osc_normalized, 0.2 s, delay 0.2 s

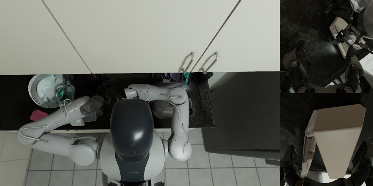R 353 2 180, -5 -2 -100, 32 -95 1, 121. L 361 139 338, 43 -50 -75, -45 -84 30, 81. Camera 21 -40 1379, 33 0 -94, -2 -100 0

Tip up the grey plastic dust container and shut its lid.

[0.006, 0.000, 0.004, 0.002, 0.003, -0.007, 0.17, 0.000, 0.000, 0.000, 0.000, 0.000, 0.000, -0.33]
